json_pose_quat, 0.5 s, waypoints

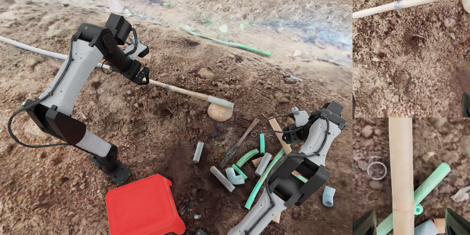R 547 -291 455, 30 16 -94, 64 -77 8, 65. L 272 308 669, 44 -2 -90, 2 -100 3, 98. Camera -76 -145 1186, 45 35 -82, 61 -80 0
{"right": {"position": [0.547, -0.291, 0.455], "rotation": [0.022, -0.924, -0.340, -0.173], "gripper": 0.065}, "left": {"position": [0.272, 0.308, 0.669], "rotation": [0.011, 0.974, 0.012, 0.225], "gripper": 0.098}}

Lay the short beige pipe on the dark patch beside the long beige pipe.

{"right": {"position": [0.537, -0.291, 0.399], "rotation": [0.030, -0.932, -0.342, -0.117], "gripper": 0.064}}
